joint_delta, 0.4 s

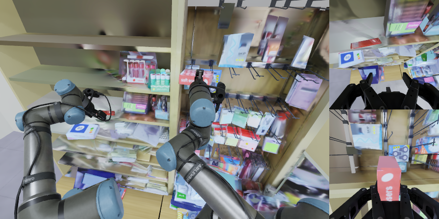R joints -31 -55 -110 -18 39 93, 454 -199 1291, 99 12 -6, -6 0 -100, 48. L joints -47 -53 -109 -86 72 42, 370 339 1019, 49 0 -87, -3 -100 -2, 88. Camera -254 -230 1586, 80 21 -56, 26 -97 0

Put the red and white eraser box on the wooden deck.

R519538366449526643460
